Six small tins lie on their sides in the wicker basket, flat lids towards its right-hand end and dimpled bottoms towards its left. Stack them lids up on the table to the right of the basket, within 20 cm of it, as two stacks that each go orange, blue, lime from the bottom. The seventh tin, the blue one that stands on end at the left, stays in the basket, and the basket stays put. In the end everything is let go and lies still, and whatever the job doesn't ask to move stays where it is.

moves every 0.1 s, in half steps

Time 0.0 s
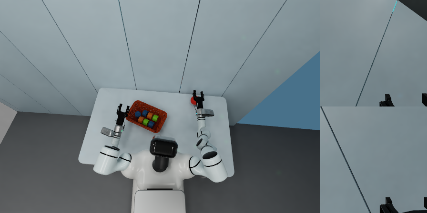C562 R575769425496483599589545511062e566742311 L439760389526456586583465457062e431749301

L500514500498500500495
L500528502496498499495
L502534502493498497500
L505536503489496498500
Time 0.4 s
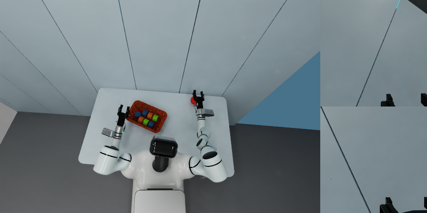C562 R575769425496483599589545511062e566742311 L439765389524460589583462460058e429748301

L512538502483494497500
L516536501477492494500
L518532501467488493500
L514518502460488492500e384432557
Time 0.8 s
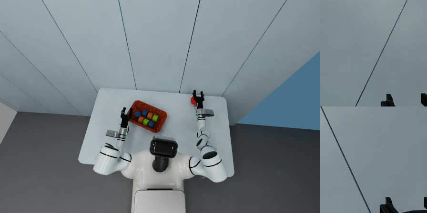C562 R575769425496483599589545511062e566742311 L443773389517474595584454472058e420744305

L518516501456486491500e414440546
L523520502456486491500e445452535
L521518505462488490500
L521522503462486492500
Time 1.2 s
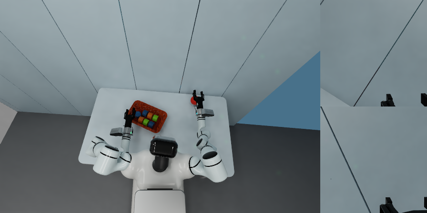C562 R575769425496483599589545511062e566742311 L448777389506502600583444496058e410736312

L527522502462488492500
L528522500462488492500
L528522500464488492500
L530522499464488490500
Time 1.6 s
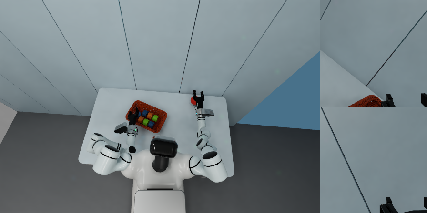C562 R575769425496483599589545511062e566742311 L452781389497528596579442519058e410734317

L532522497462488490500
L534522497462488490500
L532520497464488492500
L530520495464486492500
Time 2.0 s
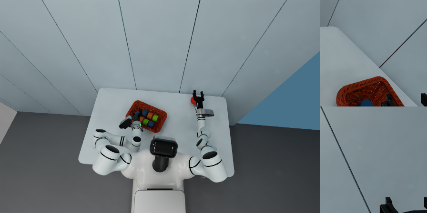C562 R575769425496483599589545511062e566742311 L458786388491553584573446542058e415732322

L532522495464486492500
L534522495464488492500
L532522495462488492500
L527522494462486492500
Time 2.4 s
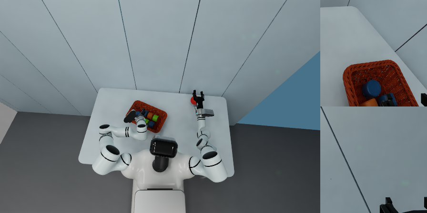C562 R575769425496483599589545511062e566742311 L464791388487574566565455562058e423731329

L527522494464486492500
L525522494465488494500
L518514497479494495500
L516512497479494495500
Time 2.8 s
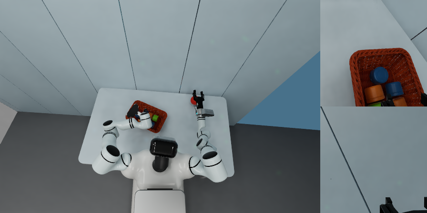C562 R575769425496483599589545511062e566742311 L467795387486586548558468575058e429728334

L515516495473490494500
L516506499479492493500
L516508497479494493500
L512510498475492494500
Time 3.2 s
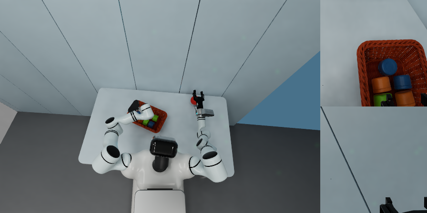C562 R575769425496483599589545511062e566742311 L469797386487594531552480583058e434725337

L512506500479492493500
L512506500479492493500
L510510500473490494500
L511506502479492493500
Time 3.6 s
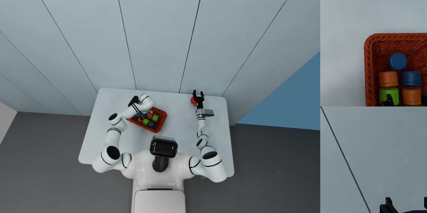C562 R575769425496483599589545511062e566742311 L470799385489598513546493589058e439720341

L512500502491496495500
L506498501
L504498501
hold
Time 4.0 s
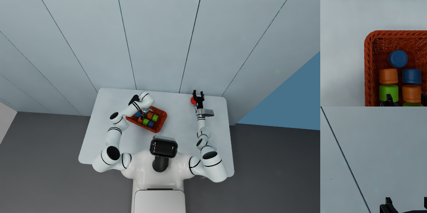C562 R575769425496483599589545511062e566742311 L471799385490599511545495589058e441719342

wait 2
L491528506499498496500
L479554509497496492500
L473556506495494493500
L475556508497494494500
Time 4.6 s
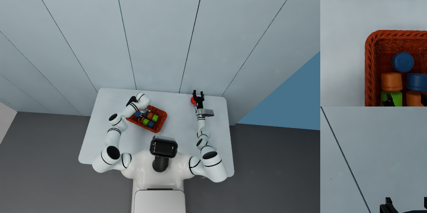C562 R575769425496483599589545511062e566742311 L467808387494599509543495590058e440721340

L475562510497496494500
L481546505
L490538504
L492546501
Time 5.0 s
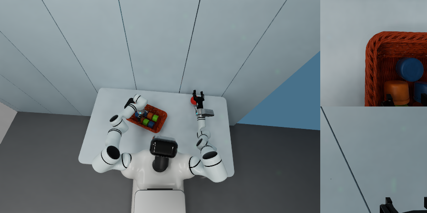C562 R575769425496483599589545511062e566742311 L463818389496600507541495591058e441723339

L491546495
L495540495
L497532496
L500526498
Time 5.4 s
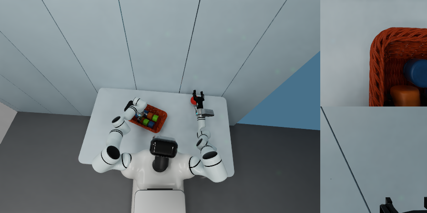C562 R575769425496483599589545511062e566742311 L462826388496600507541495591058e443725338

L502516502
L502510502
L502504502502500498460
L502502500502500500460
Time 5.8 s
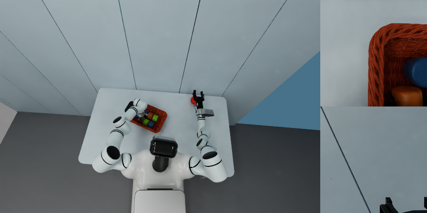C562 R575769425496483599589545511062e566742311 L463828388496600508541494591051e444725338

L496500499500498500460
L494500499498500500460
L496482501498500500460
L498466502
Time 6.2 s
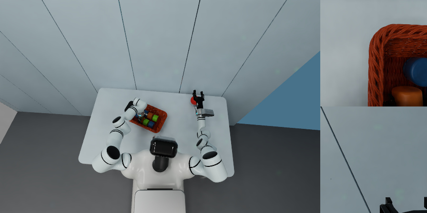C562 R575769425496483599589545511062e566742311 L463825388497600507541494591051e443725338

L497436505
L492416503
L491444506
L492482501
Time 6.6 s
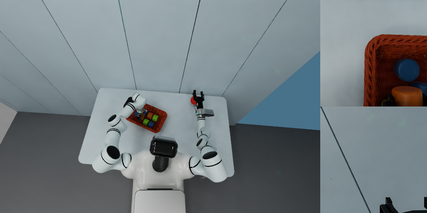C562 R575769425496483599589545511062e566742311 L463814389496600508541494591051e438722339

L497498496
hold
hold
hold
hold
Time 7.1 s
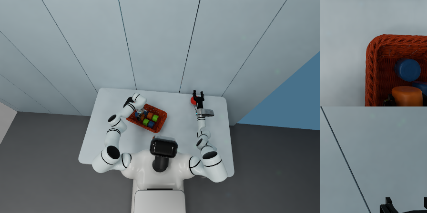C562 R575769425496483599589545511062e566742311 L463813389496600507541495591051e438722339

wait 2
L504476497502500500490
L509450492504502499490
L515440490506502499490
L518444485
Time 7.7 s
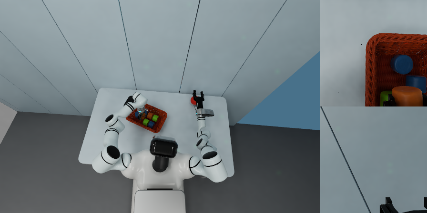C562 R575769425496483599589545511062e566742311 L466804387497599510541492591051e435722340

L531450479504502497490
L542452473
L535466476
L541476475502502500490
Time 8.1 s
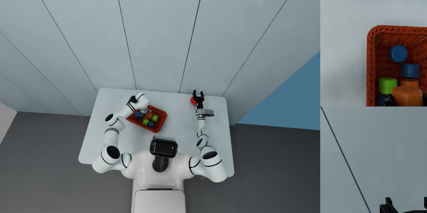C562 R575769425496483599589545511062e566742311 L473795382498599512542490590051e435721340

L553478467504502497490
L563478462
L537486476
L541494475502502500490
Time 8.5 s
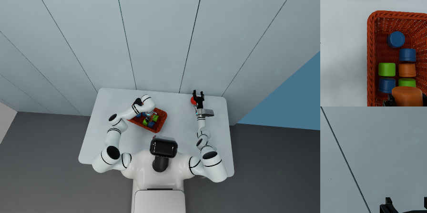C562 R575769425496483599589545511062e566742311 L482792376499599513542488590051e440721340

L551498465504500499490
L568498459
L540498473
L541506475502504500490
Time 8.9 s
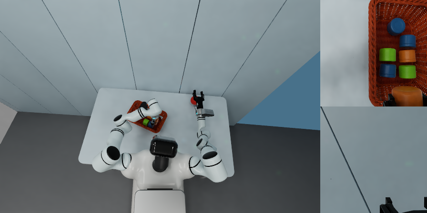C562 R575769425496483599589545511062e566742311 L492791370500599515542487590051e446723339

L550514468
L568516457502504498490
L545510475e520492501
L543518477504502497490e514492502
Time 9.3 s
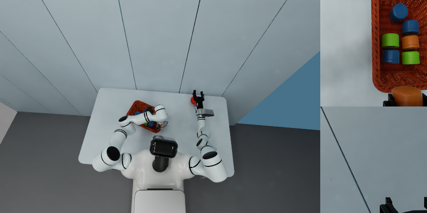C562 R575769425496483599589545511062e566742311 L501794364500599516543486589051e453724338

L547526476
L552528471503504495490
L548538474503504495490
L547550474e525504490
